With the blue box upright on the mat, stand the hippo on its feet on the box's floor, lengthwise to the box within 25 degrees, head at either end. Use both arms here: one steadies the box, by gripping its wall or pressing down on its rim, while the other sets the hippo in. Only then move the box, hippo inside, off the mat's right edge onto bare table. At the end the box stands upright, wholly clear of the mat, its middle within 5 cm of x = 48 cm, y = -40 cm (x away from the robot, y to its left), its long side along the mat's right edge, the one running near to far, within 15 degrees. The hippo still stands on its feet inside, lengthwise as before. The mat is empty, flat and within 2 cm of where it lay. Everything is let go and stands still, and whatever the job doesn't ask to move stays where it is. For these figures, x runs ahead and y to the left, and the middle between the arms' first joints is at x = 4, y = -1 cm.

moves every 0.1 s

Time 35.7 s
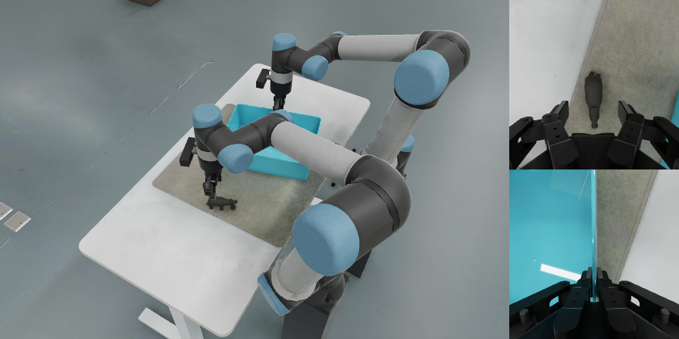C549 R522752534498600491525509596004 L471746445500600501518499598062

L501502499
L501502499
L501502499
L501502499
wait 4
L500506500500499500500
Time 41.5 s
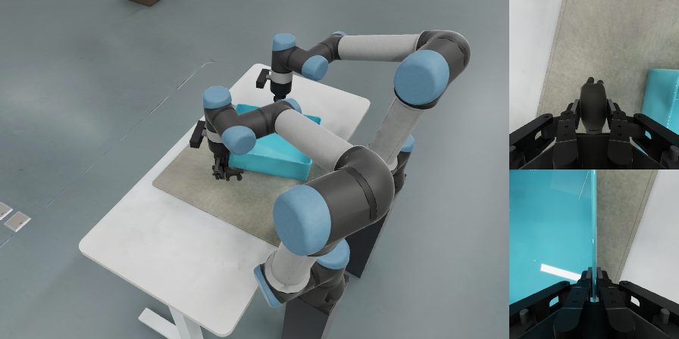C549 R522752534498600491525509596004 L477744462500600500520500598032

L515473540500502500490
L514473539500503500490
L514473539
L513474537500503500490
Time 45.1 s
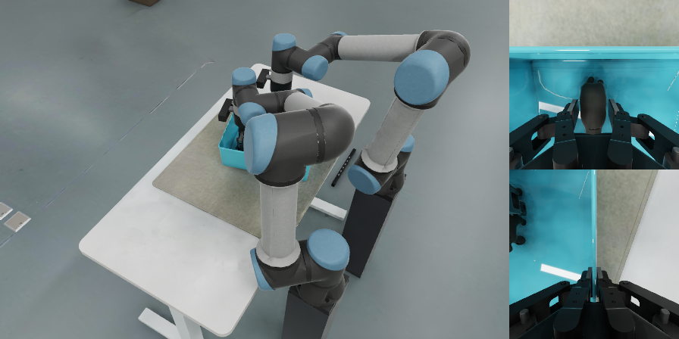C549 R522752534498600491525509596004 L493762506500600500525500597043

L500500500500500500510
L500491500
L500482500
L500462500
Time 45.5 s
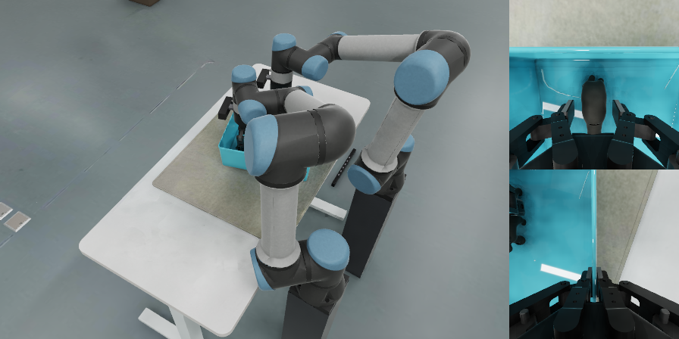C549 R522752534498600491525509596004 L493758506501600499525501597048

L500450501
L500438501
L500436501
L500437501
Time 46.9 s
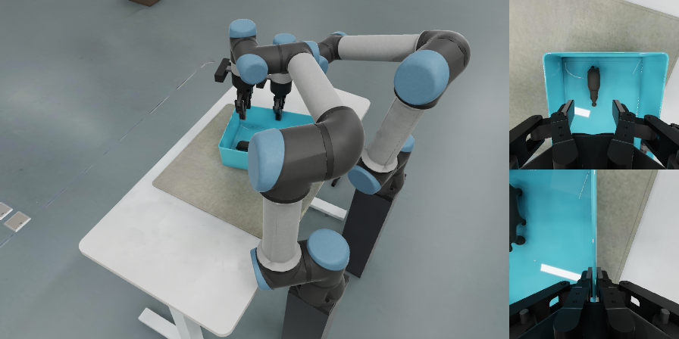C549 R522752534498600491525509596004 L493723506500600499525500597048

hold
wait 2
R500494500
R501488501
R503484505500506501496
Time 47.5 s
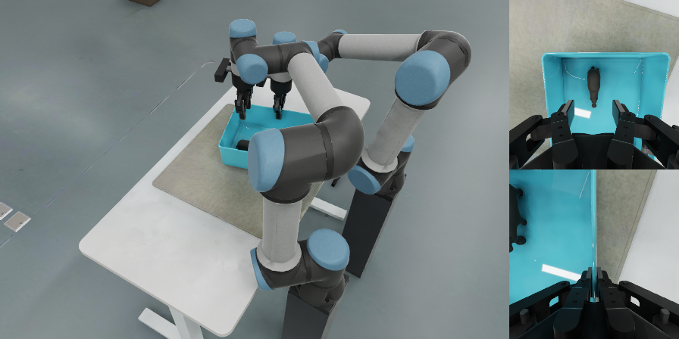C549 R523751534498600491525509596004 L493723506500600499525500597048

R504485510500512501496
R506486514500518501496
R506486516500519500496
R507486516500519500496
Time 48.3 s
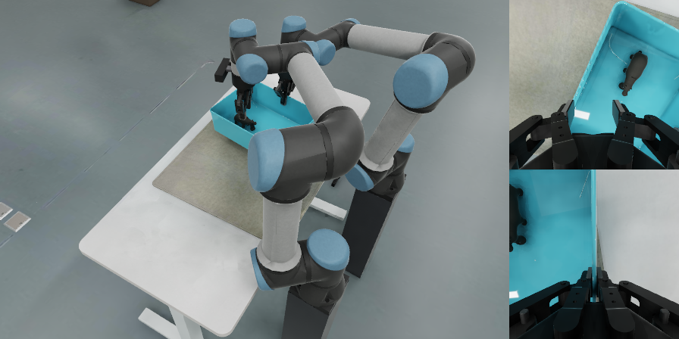C549 R528741544494600492565510576004 L493723506500600500525500597048

R505489512501515500496
R503493507500508500496
R501496503500503500496
R500497501
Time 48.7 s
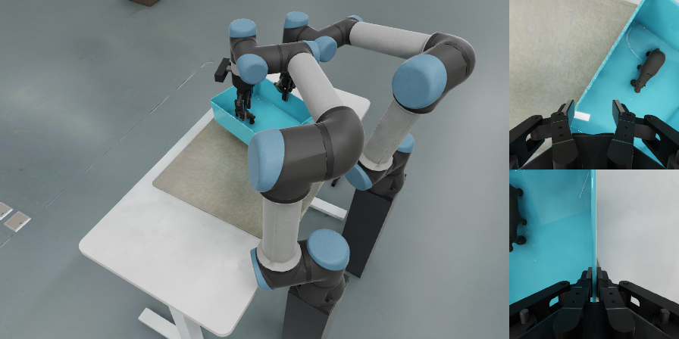C549 R529740546494600493572510569004 L493723506500600500525500597048

R499497501
R499498501
R499498501
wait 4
R501500505
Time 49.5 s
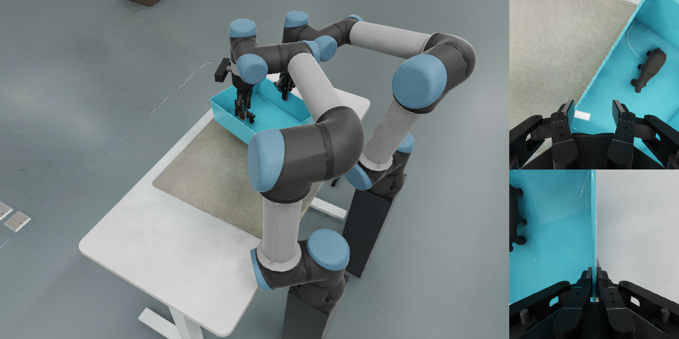C549 R529739547494600493572510569004 L493723506500600500525500597048

R503501517500498500496
R507502535501495500496
R513505553501493500496
R520507567501491500496
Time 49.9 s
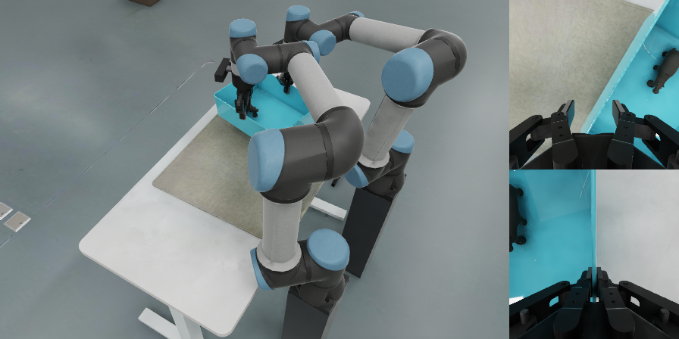C549 R532740560494600493567509574004 L493723506500600500525500597048

R527509576500490500496
R535511580500488500496
R542513580500488500496
R546514576500489500496
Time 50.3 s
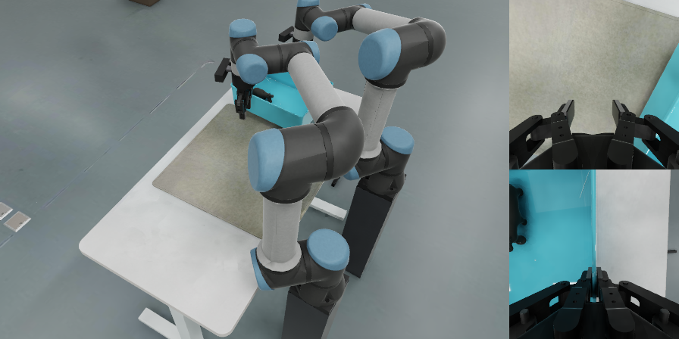C549 R545744589494600493556509582004 L493723506500600500525500597048

R547514568499490500496
R544513556499491500496
R537512542499493500496
R524508526500496500496
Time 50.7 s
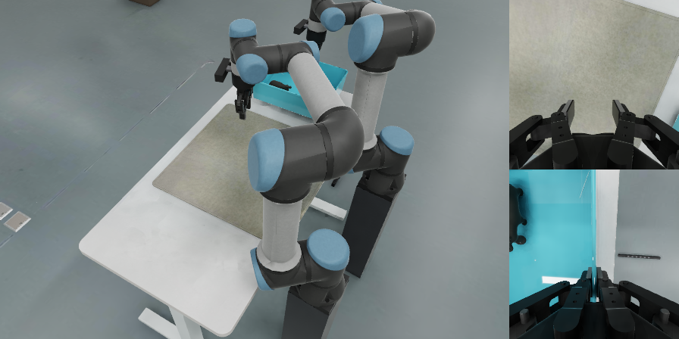C549 R559748608495600491547510588004 L493723506500600500525500597048

R511505512
R503502503
hold
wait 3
R500506500
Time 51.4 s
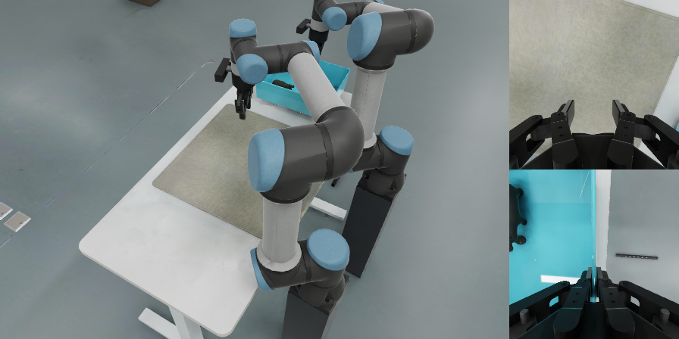C549 R561748610495600492546510588004 L493723506500600500525500597048

R500511500
R500513499
R500511499
R500507499
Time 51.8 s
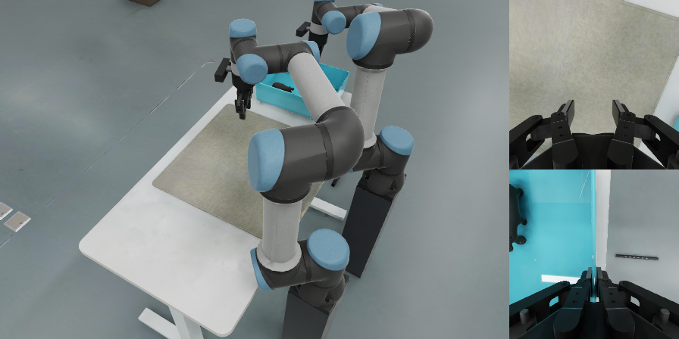C549 R561752610495600492546510588004 L493723506500600500525500597048

R500505499
R500503499499500499532
R500503499499500499532
R500502499499500500532
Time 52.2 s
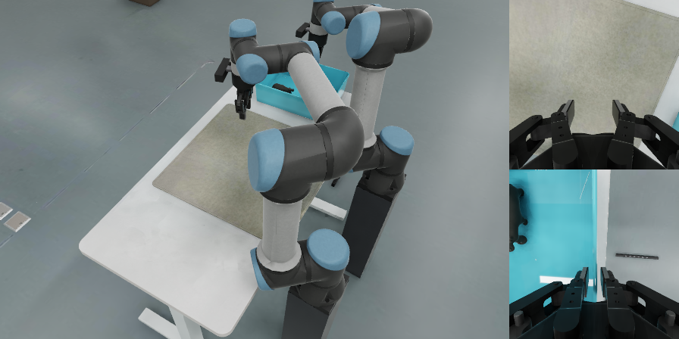C549 R561753610496600491546510588023 L493723506500600500525500597048

R500501498500500500520
R501492500500500500507
R501483501
R502464503
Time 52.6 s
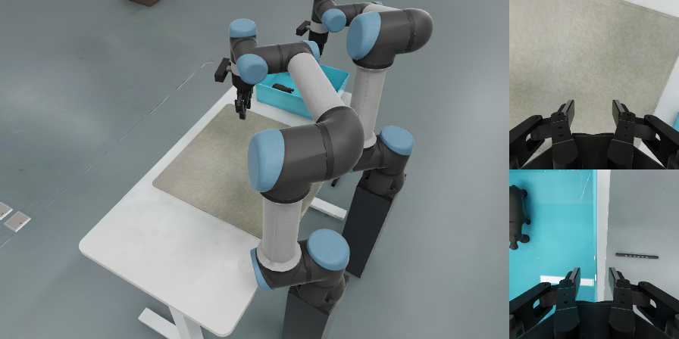C549 R561750610496600491546510588036 L493723506500600500525500597048

R502452504
R503444505
R502446505
R502458504
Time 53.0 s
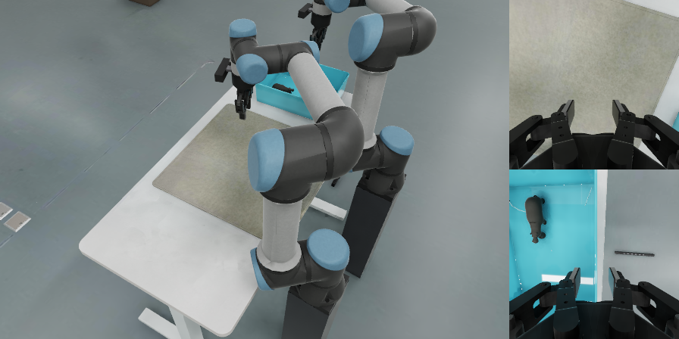C549 R562731612496599491546510588036 L493723506500600500525500597048

R502470503
R501486501
R501493500
hold
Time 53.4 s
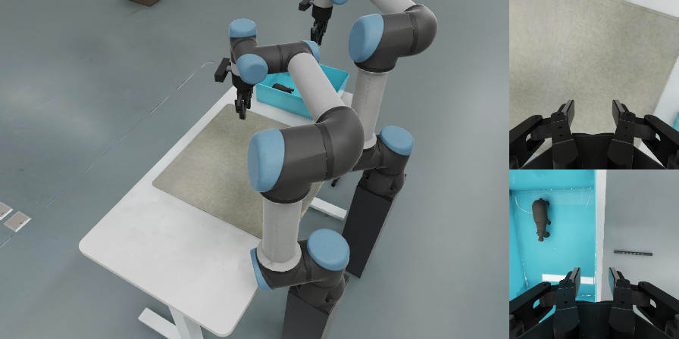C549 R562726612496599491546510588036 L493723506500600500525500597048

hold
hold
hold
hold
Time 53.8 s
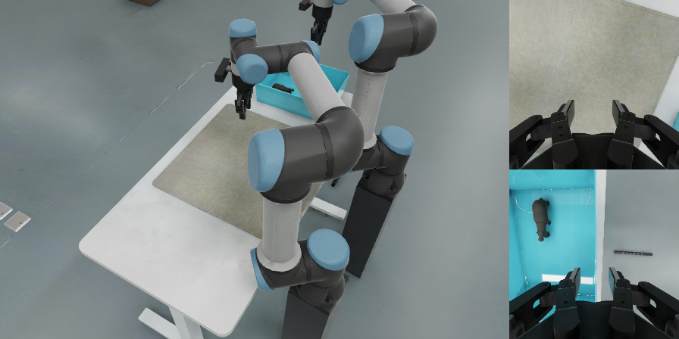C549 R562726612496600491546510588036 L493723506500600500525500597048

hold
hold
hold
hold
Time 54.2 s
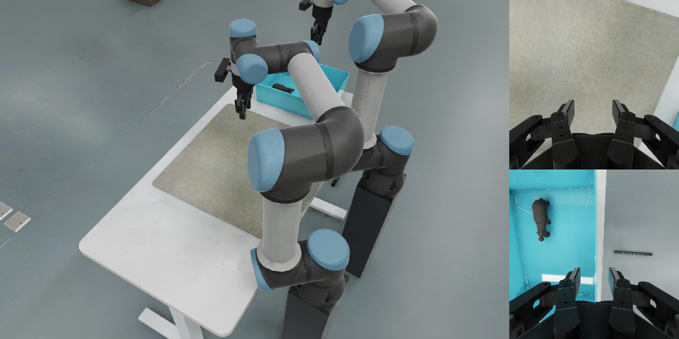C549 R562726612495600491546510588036 L493723506500600500525500597048

hold
hold
hold
hold
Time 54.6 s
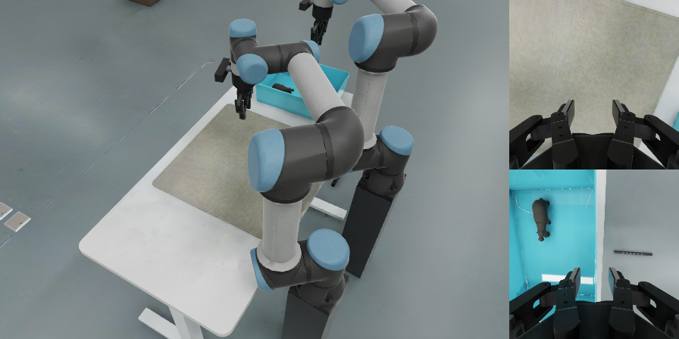C549 R562726612496600491546510588036 L493723506500600500525500597048

done
